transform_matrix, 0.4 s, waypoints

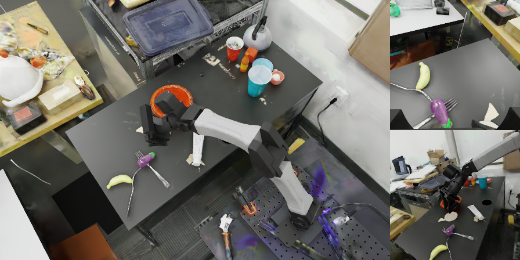R 541 228 135, 43 68 -60, 88 -47 10, 46. Camera 100 398 1071, 35 -30 -89, -64 -77 1
matrix: 0.217 0.876 0.431 0.541 0.565 -0.473 0.676 0.228 0.796 0.097 -0.597 0.135; gripper: 0.046

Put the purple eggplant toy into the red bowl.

matrix: -0.007 0.980 0.199 0.527 0.699 -0.138 0.702 0.230 0.715 0.145 -0.684 0.100; gripper: 0.058
